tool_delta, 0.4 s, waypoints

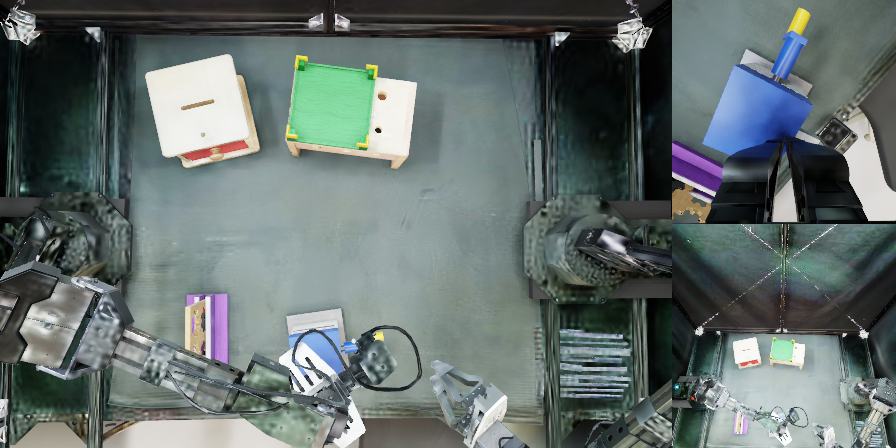R 174 728 -198, -61 59 53, 9 72 -69, 40. L -12 743 -205, 2 100 -2, 59 -3 -81, 0. Camera 884, 2 100 6, 100 -2 0

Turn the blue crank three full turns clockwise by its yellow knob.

R508524555505464493501 L500499502500500500500
